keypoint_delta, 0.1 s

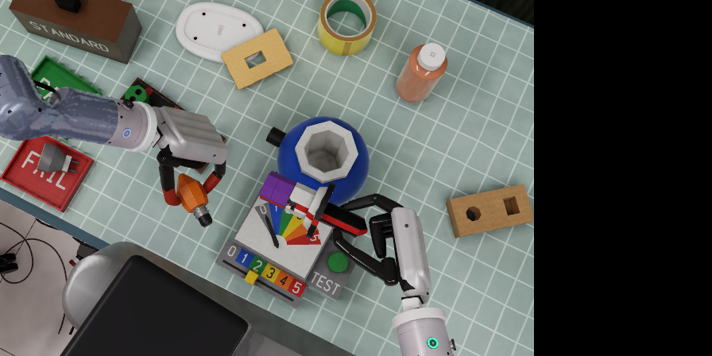R 95 816 129, -89 -1 45, 45 12 89, 25, tips -12 73 144, -28 113 143, -27 76 81, -46 83 80, -63 89 75. L -107 901 181, 4 65 -76, 81 42 41, 34, tips 13 67 143, 28 117 141, 26 80 79, 43 81 74, 61 89 69. Camera 1109, 0 98 22, 100 0 0

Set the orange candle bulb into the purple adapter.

R499499500511503521488493477t500500500i500500500 L504491511477474476535499502t500500500i500500500
